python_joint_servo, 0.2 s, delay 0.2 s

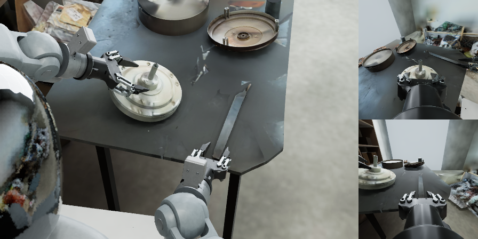R joints -44 68 -14 101 41 -20 48, 597 -77 22, 93 0 -38, 0 -100 -1, 43. L joints 127 50 -65 -85 -95 -2 7, 674 150 111, 61 -50 -62, -73 -66 -18, 77. Camera -163 -261 1033, 61 23 -76, 34 -94 -1
right.servo_j([-0.774, 1.193, -0.253, 1.756, 0.719, -0.342, 0.831])
right.gripper.move(0.043)
left.servo_j([2.213, 0.873, -1.132, -1.492, -1.654, -0.034, 0.130])
left.gripper.move(0.077)

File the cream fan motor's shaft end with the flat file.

right.servo_j([-0.772, 1.194, -0.254, 1.742, 0.717, -0.333, 0.825])
right.gripper.move(0.042)
left.servo_j([2.242, 0.899, -1.142, -1.463, -1.657, -0.047, 0.124])
left.gripper.move(0.070)
